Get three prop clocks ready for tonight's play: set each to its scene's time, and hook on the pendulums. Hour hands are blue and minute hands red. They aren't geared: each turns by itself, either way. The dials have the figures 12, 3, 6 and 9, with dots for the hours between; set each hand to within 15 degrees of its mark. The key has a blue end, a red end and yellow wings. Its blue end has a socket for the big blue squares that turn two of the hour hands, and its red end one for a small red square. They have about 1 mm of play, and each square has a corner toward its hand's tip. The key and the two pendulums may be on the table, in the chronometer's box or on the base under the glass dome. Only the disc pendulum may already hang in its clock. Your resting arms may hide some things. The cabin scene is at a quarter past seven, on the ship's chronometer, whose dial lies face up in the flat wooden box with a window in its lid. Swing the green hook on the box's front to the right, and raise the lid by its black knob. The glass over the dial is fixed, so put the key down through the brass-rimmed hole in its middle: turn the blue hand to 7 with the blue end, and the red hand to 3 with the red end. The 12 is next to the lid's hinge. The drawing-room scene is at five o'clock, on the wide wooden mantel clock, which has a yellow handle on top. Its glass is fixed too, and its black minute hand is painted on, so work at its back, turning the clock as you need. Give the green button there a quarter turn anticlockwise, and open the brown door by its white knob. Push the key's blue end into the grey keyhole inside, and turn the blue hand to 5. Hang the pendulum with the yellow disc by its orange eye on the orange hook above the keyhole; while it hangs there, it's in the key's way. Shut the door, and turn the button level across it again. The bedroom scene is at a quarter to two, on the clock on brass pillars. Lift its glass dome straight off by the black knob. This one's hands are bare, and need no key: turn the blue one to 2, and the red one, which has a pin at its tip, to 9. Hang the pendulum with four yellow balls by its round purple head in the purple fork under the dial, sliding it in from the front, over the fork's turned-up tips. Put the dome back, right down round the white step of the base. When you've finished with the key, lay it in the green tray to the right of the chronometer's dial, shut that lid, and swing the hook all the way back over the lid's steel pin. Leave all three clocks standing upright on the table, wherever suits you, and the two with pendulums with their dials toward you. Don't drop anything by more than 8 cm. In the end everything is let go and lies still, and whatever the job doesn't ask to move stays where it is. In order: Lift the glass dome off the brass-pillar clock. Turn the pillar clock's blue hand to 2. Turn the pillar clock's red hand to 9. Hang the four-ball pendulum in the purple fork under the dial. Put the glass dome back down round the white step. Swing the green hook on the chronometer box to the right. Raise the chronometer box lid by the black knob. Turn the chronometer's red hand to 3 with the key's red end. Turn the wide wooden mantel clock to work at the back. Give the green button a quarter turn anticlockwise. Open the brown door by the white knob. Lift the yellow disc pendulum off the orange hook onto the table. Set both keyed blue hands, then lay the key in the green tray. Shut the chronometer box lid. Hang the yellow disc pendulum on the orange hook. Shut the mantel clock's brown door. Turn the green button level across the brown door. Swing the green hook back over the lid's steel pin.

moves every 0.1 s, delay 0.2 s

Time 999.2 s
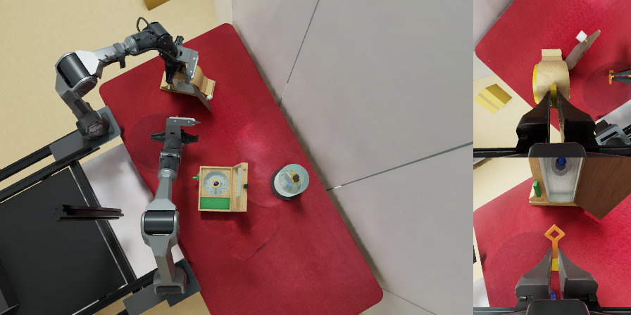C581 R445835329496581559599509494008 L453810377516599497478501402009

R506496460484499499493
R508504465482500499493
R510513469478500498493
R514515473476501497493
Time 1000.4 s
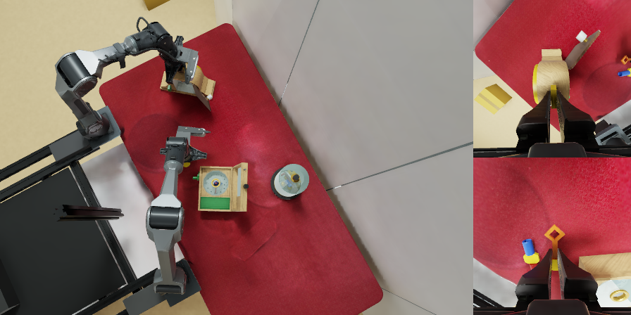C581 R453844306500600502599500488008 L453810377516599497478501402009

R501507498495500500493
R501506498496499500493
R501507498497499500493
R501509498496499500493
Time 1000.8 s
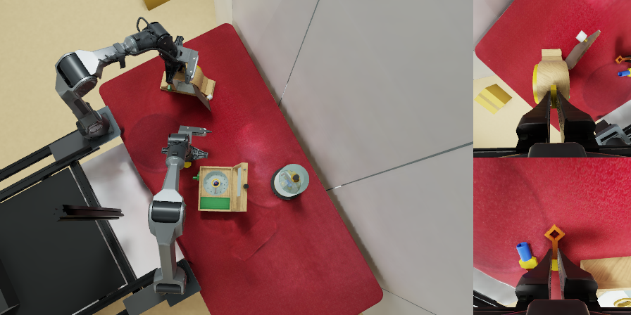C581 R453847305500600497599500487008 L453810377516599497478501402009

R502509498496499500493
R502506498497499500493
R502503498
R501502498
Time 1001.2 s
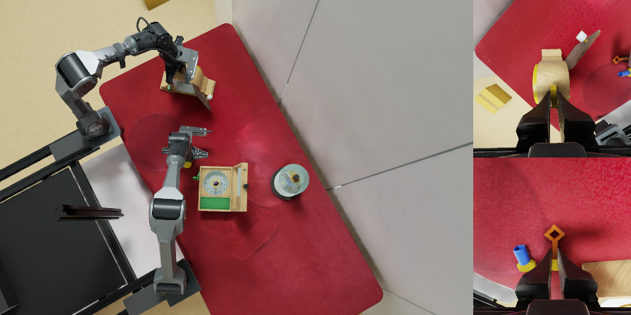C581 R453849305500600495599500487008 L453810377516599497478501402009

R501502498
R502502498
R501502498
R501502498
R501501499
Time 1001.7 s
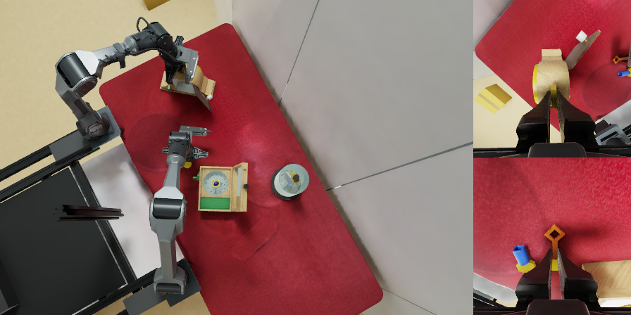C581 R453850305500600494599500488008 L453810377516599497478501402009

R501502499
R500501499
hold
hold
